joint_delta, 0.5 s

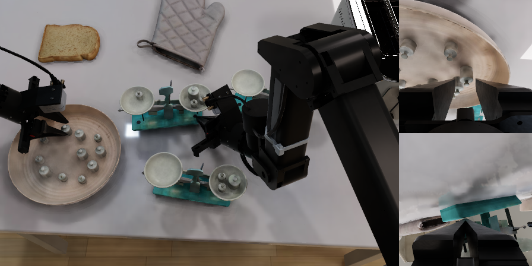R joints 21 160 55 78 -21 1, 398 -18 30, 62 64 -45, -61 76 22, 0. L joints 16 147 87 -38 37 108, 385 277 41, 2 -57 -82, 100 5 -1, 29. Camera 3 4 711, 47 -3 -88, -4 -100 1

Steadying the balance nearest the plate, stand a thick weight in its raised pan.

R500504497474507500500 L498501498505500494483
